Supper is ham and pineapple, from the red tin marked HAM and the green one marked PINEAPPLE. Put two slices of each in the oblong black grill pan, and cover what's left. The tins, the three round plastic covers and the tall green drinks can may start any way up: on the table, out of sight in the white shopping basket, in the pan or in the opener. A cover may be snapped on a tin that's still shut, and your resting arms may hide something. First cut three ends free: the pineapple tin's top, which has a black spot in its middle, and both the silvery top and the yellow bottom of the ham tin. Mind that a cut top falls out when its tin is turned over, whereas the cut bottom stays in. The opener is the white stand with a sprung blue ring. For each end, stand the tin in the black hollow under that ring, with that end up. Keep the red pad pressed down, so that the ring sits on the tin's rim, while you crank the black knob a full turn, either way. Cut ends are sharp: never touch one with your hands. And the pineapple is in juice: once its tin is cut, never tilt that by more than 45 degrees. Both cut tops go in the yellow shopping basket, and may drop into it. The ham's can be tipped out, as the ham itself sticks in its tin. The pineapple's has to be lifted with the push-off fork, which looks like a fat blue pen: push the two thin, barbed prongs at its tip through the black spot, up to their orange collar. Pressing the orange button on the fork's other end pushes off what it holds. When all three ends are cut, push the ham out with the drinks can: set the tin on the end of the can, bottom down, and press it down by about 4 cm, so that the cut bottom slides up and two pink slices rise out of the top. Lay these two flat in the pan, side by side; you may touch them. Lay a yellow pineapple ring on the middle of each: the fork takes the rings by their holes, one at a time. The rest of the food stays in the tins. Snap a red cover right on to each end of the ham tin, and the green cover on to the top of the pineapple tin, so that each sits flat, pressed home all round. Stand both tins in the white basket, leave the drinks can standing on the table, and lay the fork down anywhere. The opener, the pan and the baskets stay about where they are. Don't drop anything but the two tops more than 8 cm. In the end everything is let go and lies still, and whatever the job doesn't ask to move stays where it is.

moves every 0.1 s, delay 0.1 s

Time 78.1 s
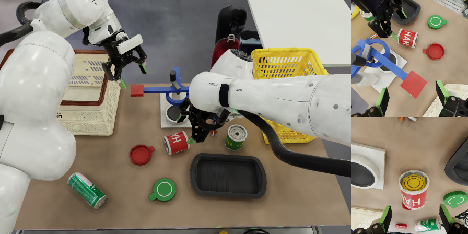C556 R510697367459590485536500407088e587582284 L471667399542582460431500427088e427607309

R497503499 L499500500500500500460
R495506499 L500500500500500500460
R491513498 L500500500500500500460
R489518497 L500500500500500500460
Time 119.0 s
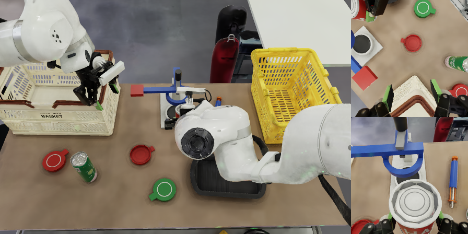C556 R512689377498572569600499504068e587578273 L454663378526595484446501416073e403580274

R488529510522500501490 L534501542497510498500
R488530510522500501490 L530504537492509492500
R491522507515500501490 L519507528487507486500
R494514504509499501490 L515507520485505485500
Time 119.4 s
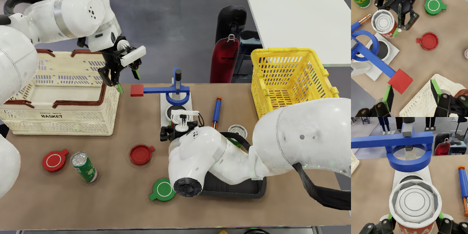C556 R508701381498549587600499503068e581583284 L467665394529592475434500424073e415591295

R499502502503499500490 L509504510488503488500
L506502508493501492500
R500502498 L504498501497500496500
R500502498 L501498500
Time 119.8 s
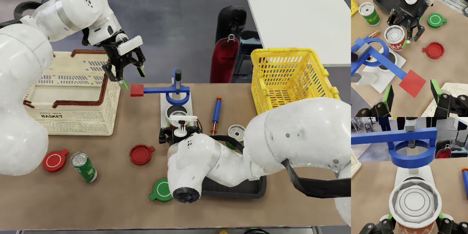C556 R507702382497544590600500503068e578586288 L471667399541582461432500427073e416602309

R500502498 L499499501
hold
hold
hold
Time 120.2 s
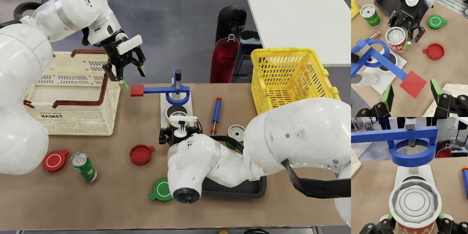C556 R507703381497544590600500503068e578586288 L471667399542582461432500427073e416603310

hold
hold
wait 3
R500500505 L500500500500500500460
R500500510 L500500500500500500460
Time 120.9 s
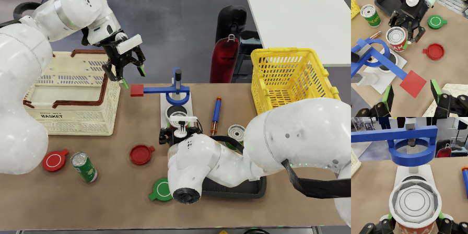C556 R507703382497544590600500503068e578586288 L471667399542582461432500427071e415603310

R499500521 L499500500500500500460
R498502529501500500490 L499500500500500500460
R498502534 L500500500500500500460
R498502532 L500500500500500500460
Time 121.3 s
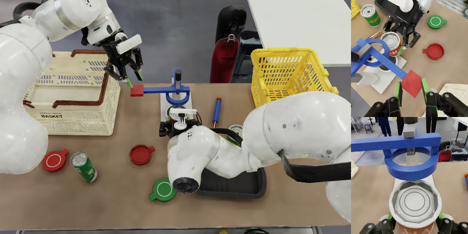C556 R507703390497543590600500503068e578588292 L471667399542582461432500427036e415603310

R498501528 L500500500500500500469
R499500525 L500500500500500501479
R499504517 L500500500500500501488
R499506512
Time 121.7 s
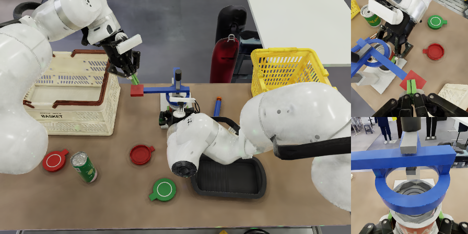C556 R507703401497543590600500503068e577592298 L471667399542582460432500427001e415603310

R499509505
R499510503
R499508502
R499505501
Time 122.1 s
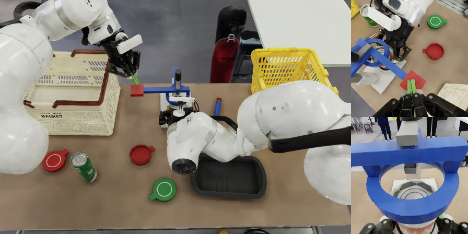C556 R506706403497543590600500503068e577594301 L471667399542582460432500427000e416603310

R500504500
R500504500
R500504500
R500504500
R500504500
R500504500
R500504499
R500504499
R500503499500500500520
R500503499500500500520
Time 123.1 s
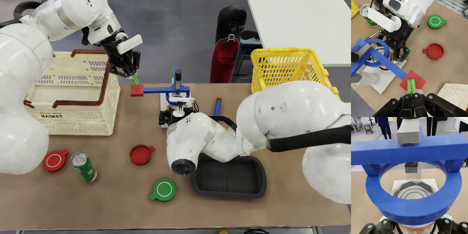C556 R506706403497543590600500503068e576594301 L471667399542582460432499427000e416603310

R500504499499500500520
R500501500500500500513
R500497496
R500498490
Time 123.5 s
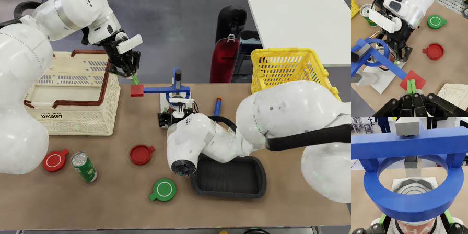C556 R506708403497543590600500503088e576594301 L471667399542582460432499427000e416603310

R500497477 L500504500
R500495468 L500508500
R501489466 L500519500
R502485471 L500525501
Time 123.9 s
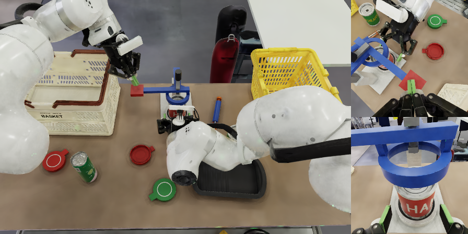C556 R506706394496543590600500504088e577591296 L471669399541582460432499427000e416603310

R503475483 L500529500
R503469490 L501528501
R502462496 L500524500
R502463496498500499500 L500521500
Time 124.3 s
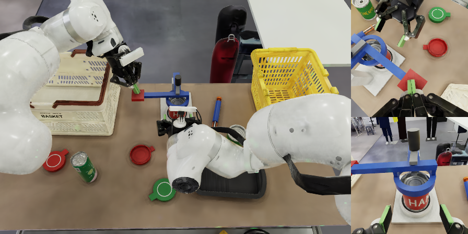C556 R506695388497542591600500504088e580585287 L471680399541582460432499427000e417604310

R502465499 L500513500
R501467502 L500509500
R501478513 L500509500
R501488523 L500509500
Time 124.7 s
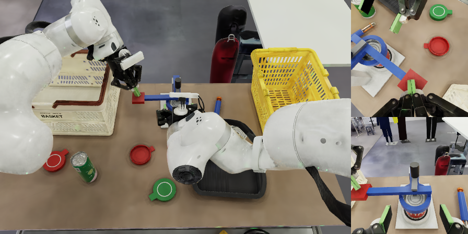C556 R507680388497543590600500504088e583581279 L471682399542582460432499427000e417604311

R501498534 L500509500
R499502538 L500509500
R498502537 L500509500
R498501535 L500509500
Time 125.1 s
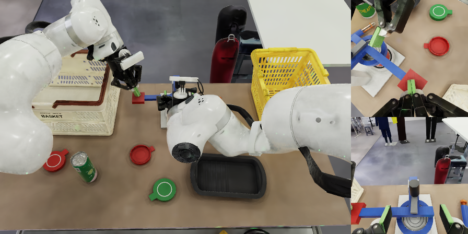C556 R507679402497544590600500503088e583583285 L471682399542582460432499427000e417604311

R498500524 L500509501
R498501516 L500509500
R499501505 L500509501
R500499502 L500509500
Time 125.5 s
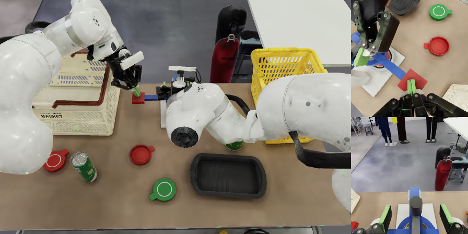C556 R506679411497544590600500503088e582586292 L471682399542582460432499427000e417604311

L500509500
L500509500
L500509501
L500509500
L500509500
L500509500
L500509501
R500500500500500500460 L500509500
R500500500500500500460 L500509500
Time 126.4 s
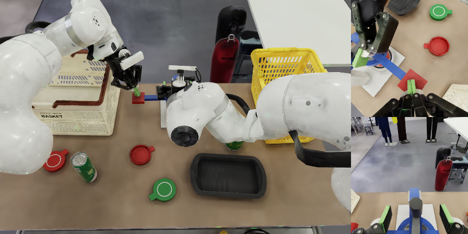C556 R506679411497544590600499503087e582587292 L471682399542582460432499427000e417604311

R500500500500500500460 L500509500
R500500500500500500460 L500509500
R500500500500500500460 L500509500
R500500500500500500460 L500509500
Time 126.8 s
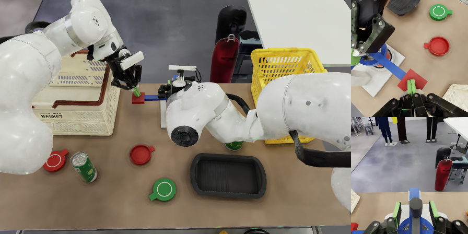C556 R506679411497544590600499503050e582587292 L471682399542582460432499427000e417604311

R496500500500500500460 L500509501
R492500499500500500465 L500509500
R485501496500500500475 L500509500
R479501493500501500478 L500509500
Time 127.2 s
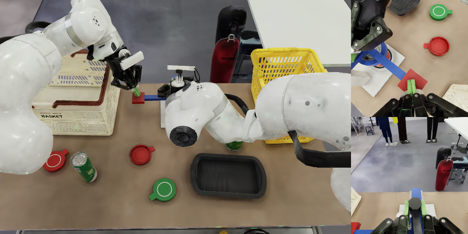C556 R504679411497544590600500504023e581587292 L471682399542582460432499427000e417604311

R479501485500501500478 L500509500
R483501480500501500478 L500509500
R492501476 L500509500
R498501473 L501509500
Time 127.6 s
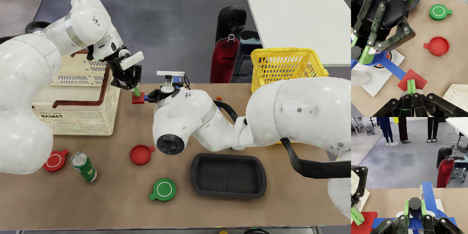C556 R497679404497544590600499503023e579587290 L471682399542582460432499427000e417604311

R507501472 L501509500
R513501475 L500509501
R520501481 L500509501
R525501486 L500509500
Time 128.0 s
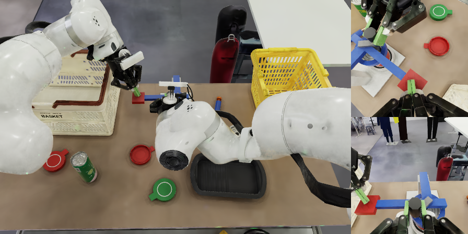C556 R500679394497544590600500503023e581583283 L471682399542582460432499427000e417604311

R527501495 L500509500
R528501502 L500509500
R524501511 L500509500
R522501517 L500509500
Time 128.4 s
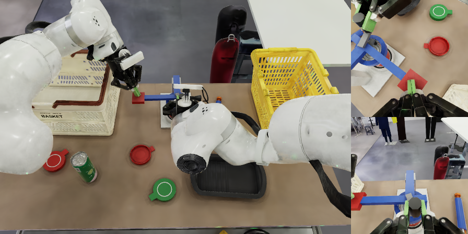C556 R511679393497544590600500503023e585580279 L471682399542582460432499427000e417604311

R513501522 L500509500
R509501525 L500509500
R500501527 L500509500
R494501527 L500509500
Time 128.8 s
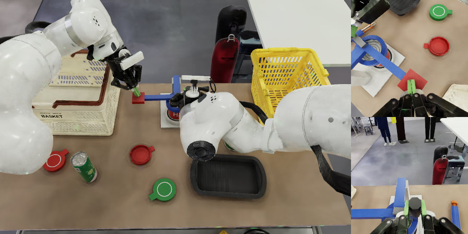C556 R516679402497544590600500503023e585582283 L471682399542582460432499427000e417604311

R486501523 L500509500
R480501519 L500509500
R476501511 L500509500
R473501505 L500509500
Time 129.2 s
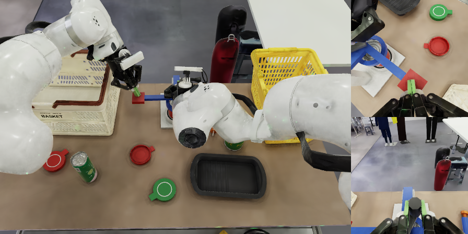C556 R509679410497544590600500504023e583585290 L471682399542582460432499427000e417604311

R480501499 L500509500
R487501496 L500509500
R496501499 L500509500
L500509501
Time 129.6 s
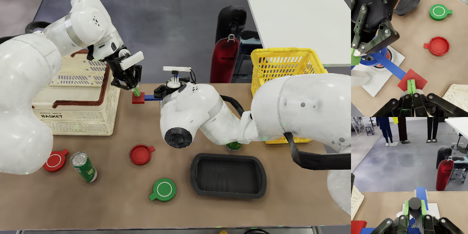C556 R502679410497544590600500504023e580587292 L471682399542582460432499427000e417604311

L500509500
L500509500
L500509500
L500509500
L500509501
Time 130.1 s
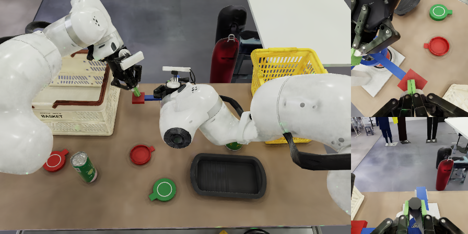C556 R502679410497544590600500503023e580587292 L471682399542582460432499427000e417604311

L500509500
L500509500
R500501500500500500540 L500509500
R500501500500500500540 L500509500
R500501496500500500540 L500509500
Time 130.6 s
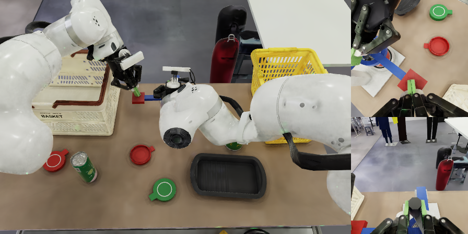C556 R502679410497544590600500503027e580587292 L471682399542582460432499427000e417604311

R500498492500500500540 L500509500
R501497482500500500540 L500509500
R502497474500500500537 L500509500
R502497466500500500527 L500509500
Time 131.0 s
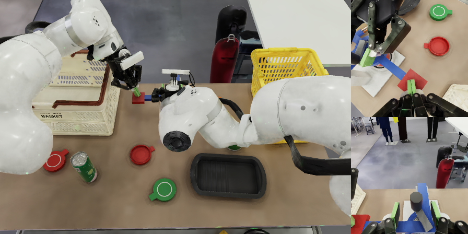C556 R501679406497544590600500504065e580586290 L471682399542582460432499427000e417604311

R502497463500501500518 L500509500
R503500463501501500509 L500509500
R503503465501502500500 L500509500
R505517474500504500500 L500504500
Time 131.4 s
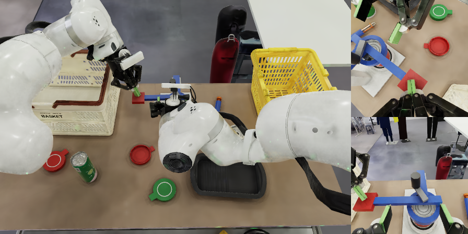C556 R502679391497544590600500503088e581582282 L471682399542582460432499427000e417604311

R505527482500506500500 L500499500
R505543495500508500500 L500486500
R505551504501510500500 L500473500
R504544514501508500500 L500466500
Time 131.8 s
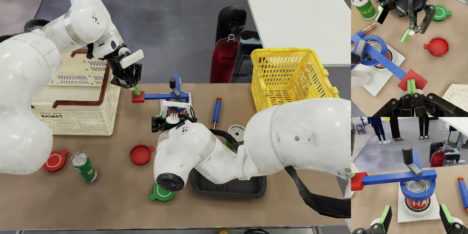C556 R504693386506545589600499493088e578585285 L471679399542582461432500427000e417604310

R504533519501505500500 L500470500
R505515526 L500481500
R506508529500501501500 L500488500
R504504527 L499496500
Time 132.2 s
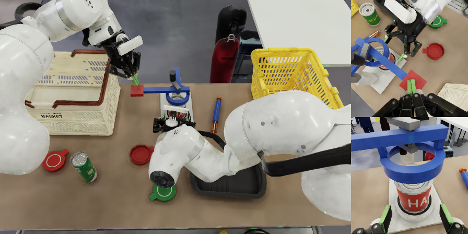C556 R506706394513544589599499486088e572593297 L471668399541582461432499427000e416603310

R504502523
R502501515
R501500509
R500500504
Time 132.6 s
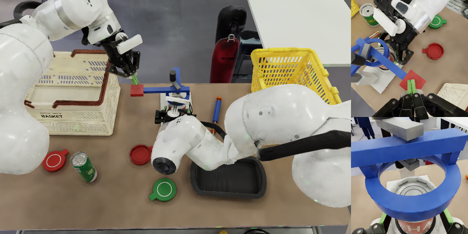C556 R507707403513544589599500486088e572596301 L471667399541582461432499427000e416603310

hold
hold
hold
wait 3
R501499499500500500460 L499496497501498500540
